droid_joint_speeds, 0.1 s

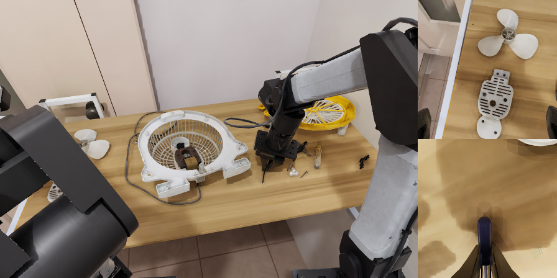R joints 15 101 60 -45 -9 33, 297 -112 18, 3 17 -98, -30 -94 -17, 10. L joints 53 66 60 -50 22 29, 224 417 200, 61 19 -77, 30 -95 0, 97. Camera -140 38 538, 73 0 -68, -4 -100 -4

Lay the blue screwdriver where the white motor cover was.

[-0.01, -0.01, -0.01, 0.00, -0.02, -0.01, 0.94, 0.01, 0.00, -0.01, 0.00, 0.03, 0.00, 0.00]
